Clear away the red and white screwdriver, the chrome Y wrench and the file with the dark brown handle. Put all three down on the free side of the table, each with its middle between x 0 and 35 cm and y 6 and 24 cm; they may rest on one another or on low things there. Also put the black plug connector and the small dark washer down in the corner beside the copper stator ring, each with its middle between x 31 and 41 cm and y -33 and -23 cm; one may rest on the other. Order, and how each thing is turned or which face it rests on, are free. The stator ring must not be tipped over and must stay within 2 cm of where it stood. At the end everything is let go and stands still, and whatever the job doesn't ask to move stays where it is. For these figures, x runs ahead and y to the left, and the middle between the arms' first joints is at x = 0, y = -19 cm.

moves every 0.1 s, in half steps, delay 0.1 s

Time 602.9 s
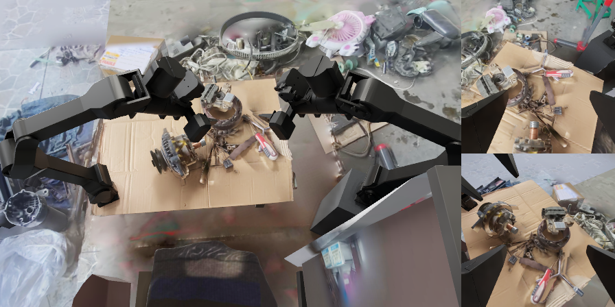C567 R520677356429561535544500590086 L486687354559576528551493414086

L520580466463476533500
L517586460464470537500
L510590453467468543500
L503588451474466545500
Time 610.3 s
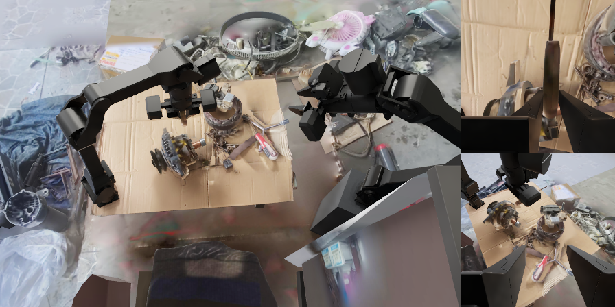C567 R534665350429561535544500590043 L457720373483599500594516529013

L360594581482456534490
L360586556481460530490
L370574536480464526490
L389560518483470519490
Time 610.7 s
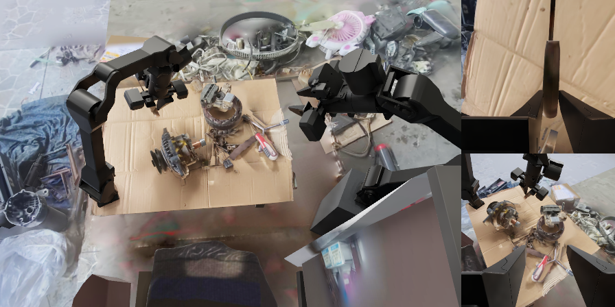C567 R534665350429561535544500590043 L432736385468593483579537548013

L416544507486478513490
L451526501491488508490
L482510499496496503490
L496502499
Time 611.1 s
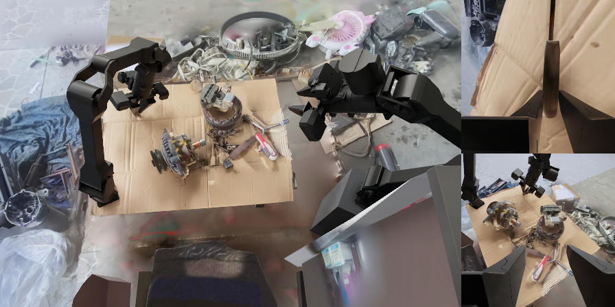C567 R534665350429561535544500590043 L417744387463588471569547555013

hold
hold
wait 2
L500508500
L500516502
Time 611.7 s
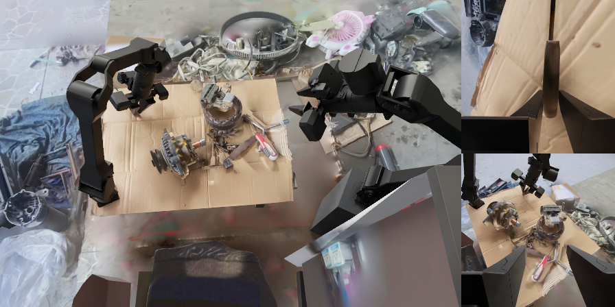C567 R534665350429561535544500590043 L417744386463588471569547555013

L500516500
L500512500
L500510500
L500506500498500500517
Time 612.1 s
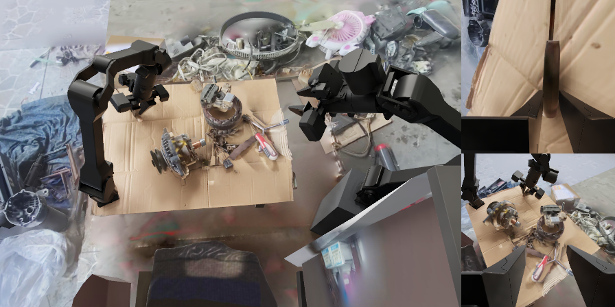C567 R534665350429561535544500590043 L417747387463588471569547555013

L500504500498500500517
L500500500500500500516
L500498500
L502488500
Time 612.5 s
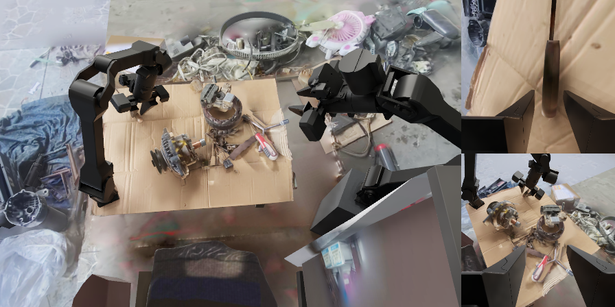C567 R534665350429561535544500590043 L417747387463588471569547555030

L504478501
L507472503500500500518
L507472503500500500518
L507472503500500500507
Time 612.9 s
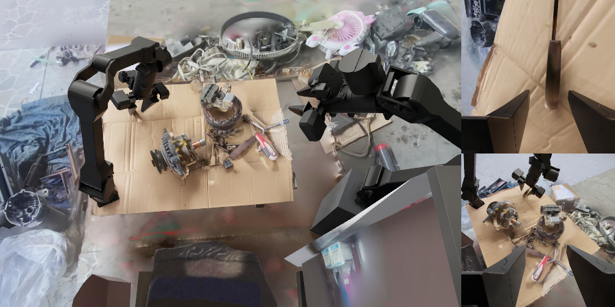C567 R534665350429561535544500590043 L418742387463588471569547554050

L502484502
L502496502
hold
hold
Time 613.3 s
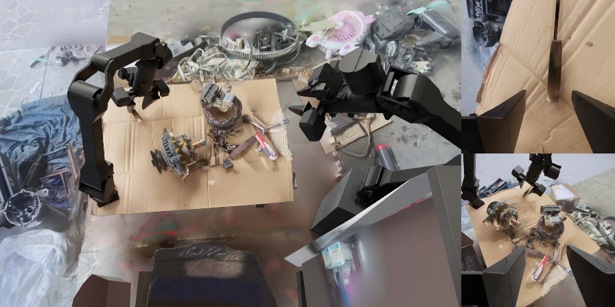C567 R534665350429561535544500590043 L419740387463588471569547554047

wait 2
L527492503505500493500
L594466505514500479500
L676430494523504459500
L729396464524508441500
L733378427514510434500
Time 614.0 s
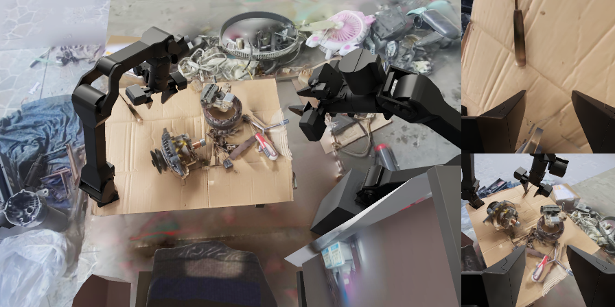C567 R534665350429561535544500590043 L449728386485597484579522557047

L692382408504512442500
L620416423499510462500
L546464465499504484500
L507494493
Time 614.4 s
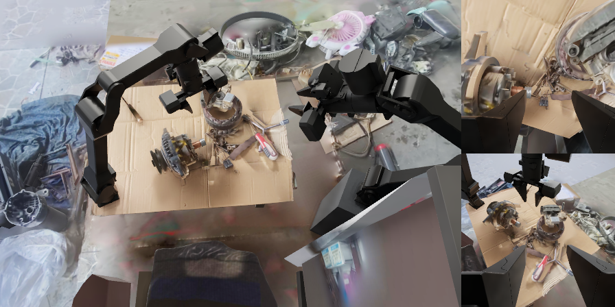C567 R534665350429562535544500590043 L476712373511598485585499553047

hold
hold
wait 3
L522508500502500500500
L584530495505502495500
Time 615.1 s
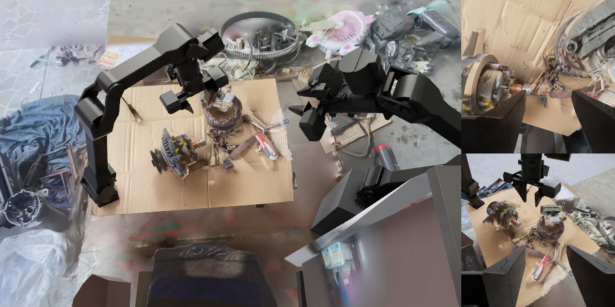C567 R534665350429562535544500590043 L477712372512598485585498553047

L658560475508504488500
L707584444507506484500
L714594412505506483500
L677586402503506483500
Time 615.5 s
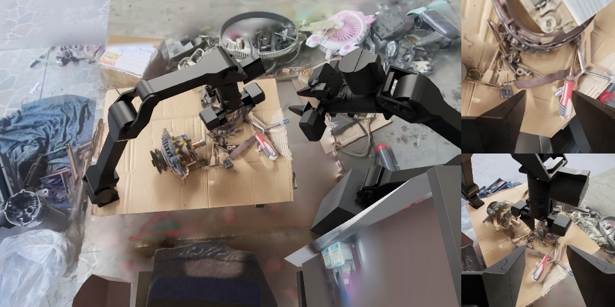C567 R534665350429562535544500590043 L513728362519598490586488549047

L614558424502504487500
L547524467
L509504494
hold
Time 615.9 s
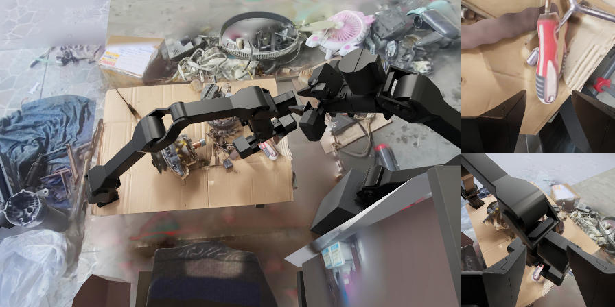C567 R534665350429562535544500590043 L527736353524597491586483548047

hold
hold
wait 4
L502512502
L506522501500498500500
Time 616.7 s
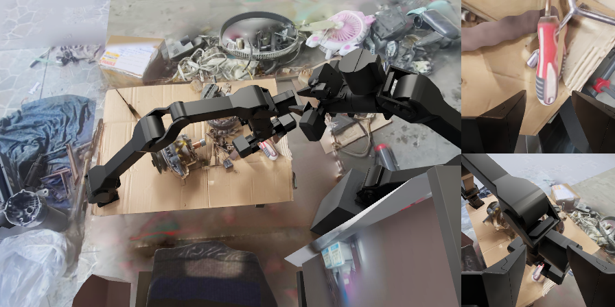C567 R534665350429562535544500590043 L527736353524597491586483548047

L506526501
L504524499500498500500
L504512499
L504512499
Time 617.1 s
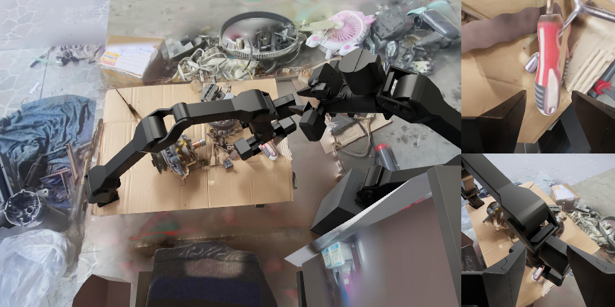C567 R534665350429562535544500590043 L528740353524597491586483549047

L504514499
L502518500
L502512502
L502508500
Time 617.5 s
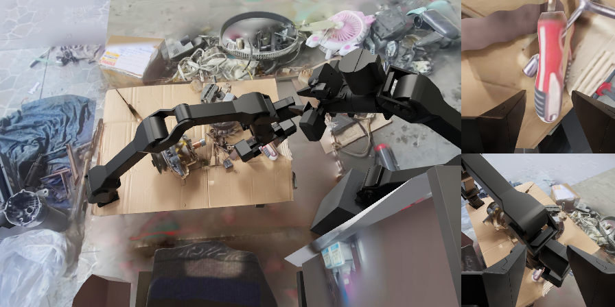C567 R534665350429562535544500590043 L528743353524597491585483549047

L502508500
L502508500500500500460
L500504500498498500460
L500502500498498500467
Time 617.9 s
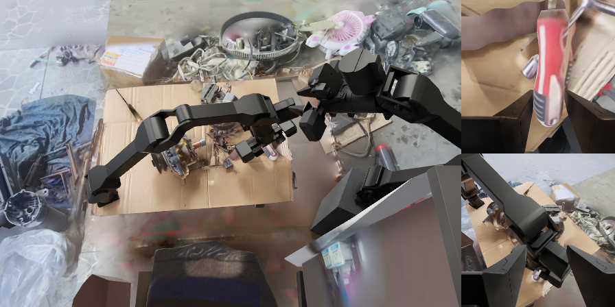C567 R534665350429562535544500590043 L529744353524597491585483549024

L502498500500500500477
L502500502500500500477
L500500500500500500477
hold
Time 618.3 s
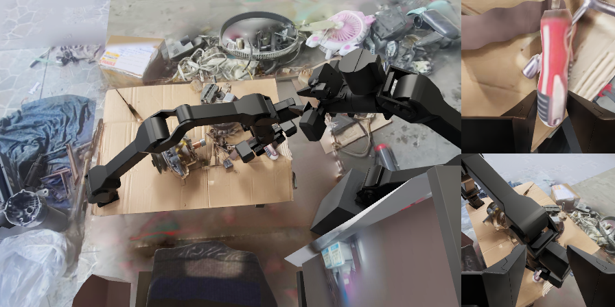C567 R534665350429562535544500590043 L529744353524597491585483550024

hold
L500488500
L500476500
L500470500
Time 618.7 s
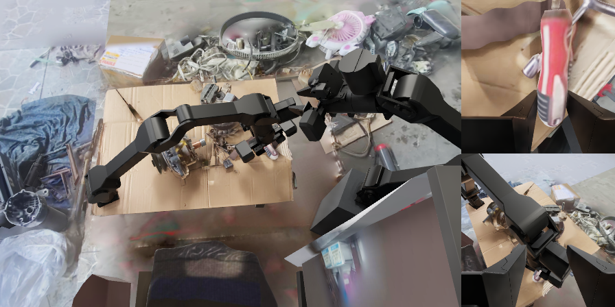C567 R534665350429562535544500590043 L529742353524597491585484550024

L500468500
L500480500
L500492500
hold
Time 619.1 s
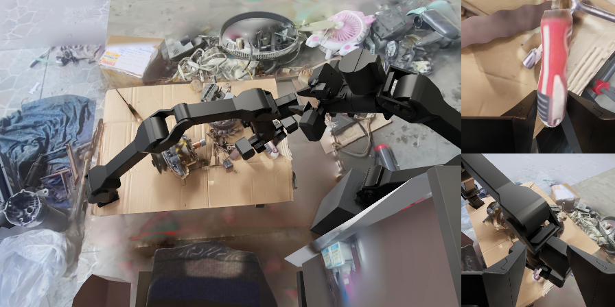C567 R534665350429562535544500590043 L529739353524597491585483550024

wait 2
L495490493
L475464476501504504490
L449432454499506506490
L423408435499508506490
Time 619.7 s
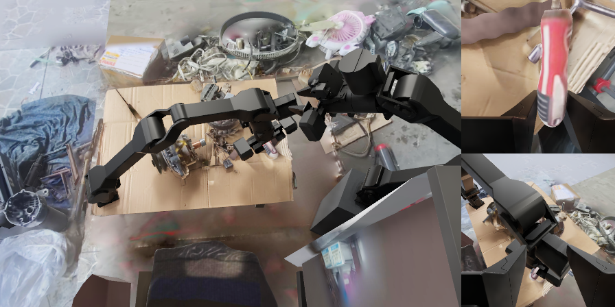C567 R534665350429562535544500590043 L526734350523597491586484548024

L401402425498508509490
L393406428498508509490
L393420436498508509490
R500504502 L409438450499508506490
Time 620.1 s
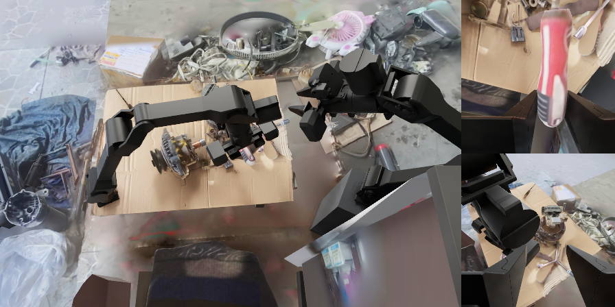C567 R534665350429561535544500590043 L504712334516598488590490542024

L439466468501504504490
L475486488
L495498497
hold
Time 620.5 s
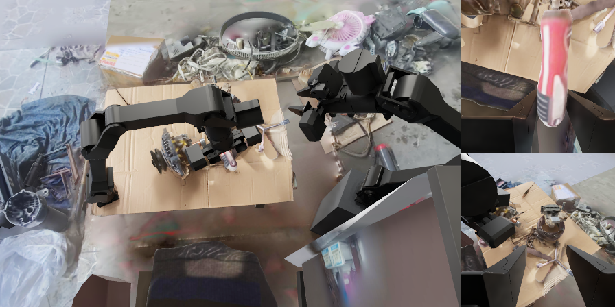C567 R534665350429562535544500590043 L497708330514598488591492541024

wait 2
L498504511
L494512534500496500490
L484524566500490500490
L473536595500488498490
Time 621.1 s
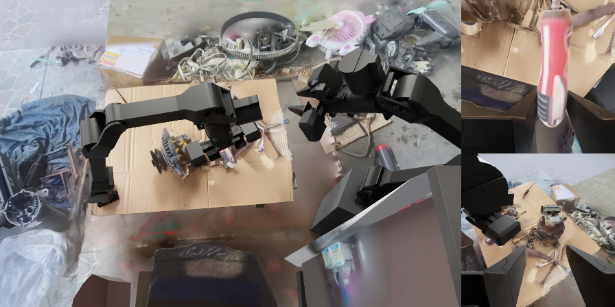C567 R534665350429561535544500590043 L495710337515598488589492544024

L457546618502484498490
L437556632502482498490
L415562636504478497490
L396566629504478497490
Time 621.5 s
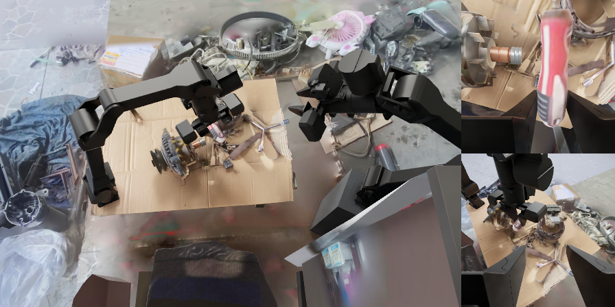C567 R534665350429562535544500590043 L483721362518598491583490555024

L382566619503478495490
L372566601503478495490
L369564581504478497490
L372558558504480499490
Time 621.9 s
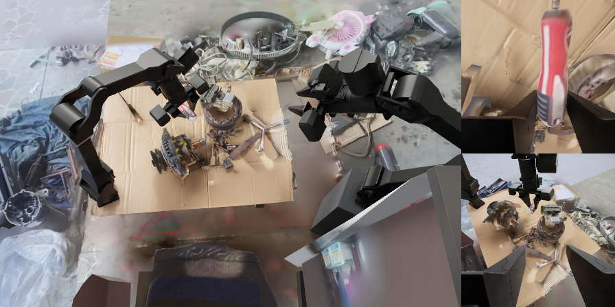C567 R534665350429562535544500590043 L458734383522598496572486568024

L383550540504482499490
L403542524504486499490
L427532513504490497490
L458520504
